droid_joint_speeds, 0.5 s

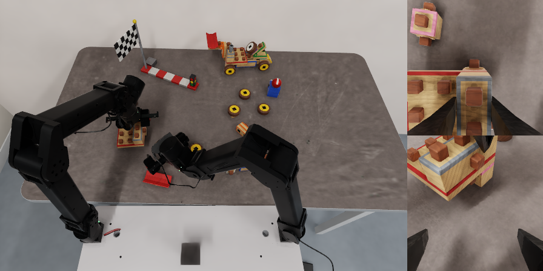R joints 62 114 56 23 14 10, 277 118 53, 58 58 -57, 70 -71 -1, 87. L joints -20 99 71 -46 -7 -24, 355 197 89, 27 1 -96, 9 -100 1, 31. Camera -142 -32 836, 52 -1 -86, 0 -100 1

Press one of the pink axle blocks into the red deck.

[-0.21, 0.34, 0.50, -0.02, -0.53, -0.25, 0.33, 0.30, -0.02, 0.18, -0.23, 0.00, -0.01, 1.00]
